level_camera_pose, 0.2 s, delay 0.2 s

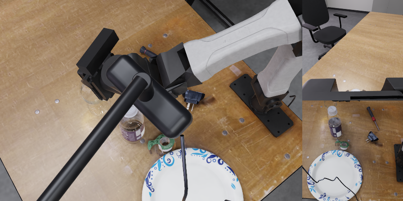R -145 629 330, -82 35 46, 49 0 87, 24. Camera 821, 0 92 40, 100 0 0
R464657332418535546549500587024

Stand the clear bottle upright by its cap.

R464659332418536546548498588014
